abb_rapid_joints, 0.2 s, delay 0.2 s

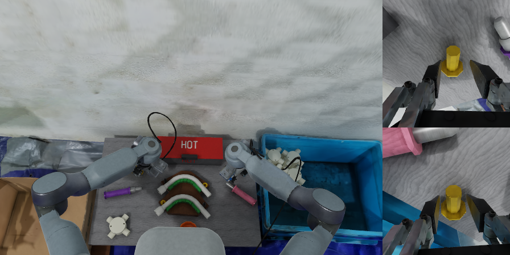R joints -1 51 -56 80 -36 -2 -72, 536 -256 189, 18 -18 -97, 71 71 0, 39. L joints -4 -57 61 -80 28 24 79, 522 195 212, 12 24 -96, -87 50 1, 40. Camera -16 -6 1555, 49 -2 -87, 0 -100 2
T_ROB_R: MoveAbsJ [-1.1,50.5,-55.9,79.8,-35.7,-2.2,-72.1], vmax, fine, tool0;
T_ROB_R: g_MoveTo 39.3;
T_ROB_L: MoveAbsJ [-3.9,-57.3,61.0,-80.1,28.0,24.0,79.3], vmax, fine, tool0;
T_ROB_L: g_MoveTo 39.9;

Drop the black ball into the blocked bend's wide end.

T_ROB_R: g_MoveTo 39.6;
T_ROB_L: MoveAbsJ [-8.2,-53.2,61.8,-94.1,17.2,29.4,80.2], vmax, fine, tool0;
T_ROB_L: g_MoveTo 23.6;
